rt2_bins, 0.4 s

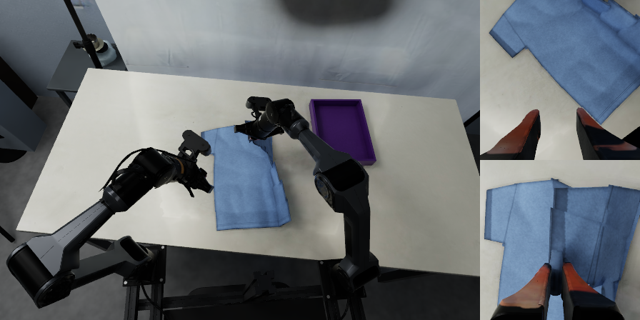R 420 -3 112, 19 30 -94, 20 -94 -26, 12. L 222 146 219, 36 -24 -90, -56 -83 0, 35. Camera -104 21 952, 46 1 -89, 7 -100 2

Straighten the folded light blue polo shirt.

0 127 137 104 128 128 128 255 128 128 128 128 128 128 163
